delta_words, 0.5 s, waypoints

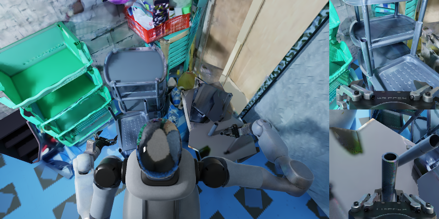R 431 1264 488, -42 87 25, -20 -35 91, 26. L -345 1149 443, 21 58 79, 96 4 -29, 103. Camera 1370, 0 88 47, 100 0 0

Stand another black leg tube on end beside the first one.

R right 3 up 9 away 1 tipnear 10 cw 19 tipleft 22 close 13
